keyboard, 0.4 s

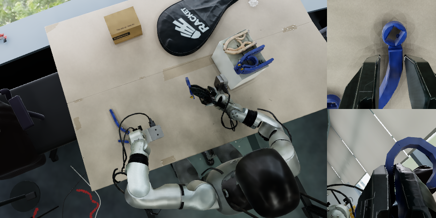R 101 754 211, -81 -54 22, -19 60 78, 6. L -82 926 37, 3 100 0, 39 -1 -92, 19. Camera 942, 0 98 18, 100 0 0

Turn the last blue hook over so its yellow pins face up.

R> x6 L> r4 x1
